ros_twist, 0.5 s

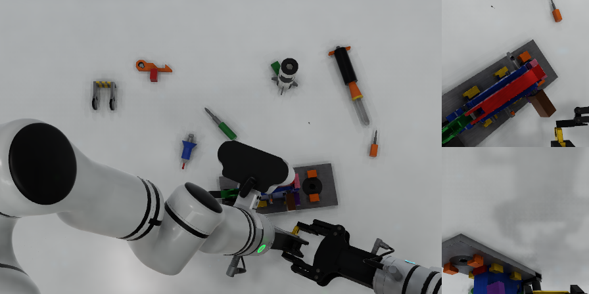R 221 -63 66, 39 71 -59, -85 52 6, 45. L 228 -49 70, -1 -43 -90, -48 -79 38, 6. Camera 168 60 929, 24 -1 -97, -6 -100 0

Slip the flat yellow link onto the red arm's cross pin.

right_twist: {linear: {x: 0.000, y: 0.000, z: -0.002}, angular: {x: 0.00, y: 0.00, z: 0.00}}
right_gripper: {position: 0.060}
left_twist: {linear: {x: 0.000, y: 0.001, z: -0.001}, angular: {x: 0.00, y: 0.00, z: 0.00}}
left_gripper: {position: 0.000}
